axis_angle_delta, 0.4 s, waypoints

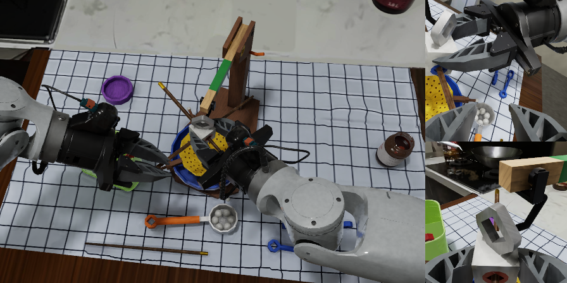R 386 25 196, 66 66 -36, 70 -71 -1, 34. L 308 87 214, -1 -87 -50, -88 -23 42, 30. Camera 88 -12 806, 42 3 -91, 8 -100 0

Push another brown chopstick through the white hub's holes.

right position: 1.2 -0.5 -0.1; rotation: 0.17 -0.49 -0.85 0.3; gripper: 0.0
left position: 0.0 0.0 0.0; rotation: -0.96 0.02 -0.29 0.1; gripper: 3.0
